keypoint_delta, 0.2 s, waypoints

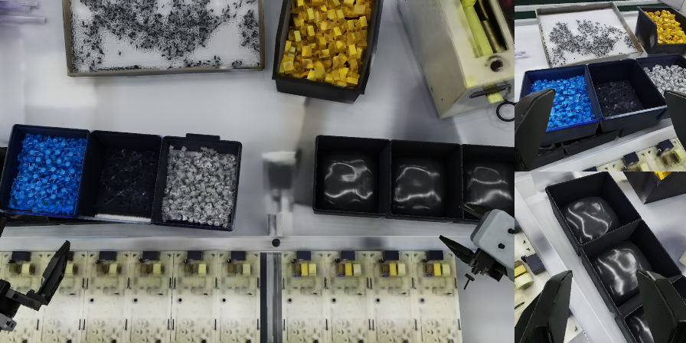R 258 726 110, -56 64 52, 57 -16 81, 44. L -283 659 85, 34 26 90, 94 -4 -34, 82. Camera 886, -1 97 25, 100 1 0

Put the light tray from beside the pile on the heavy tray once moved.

R492514526523529463497530465
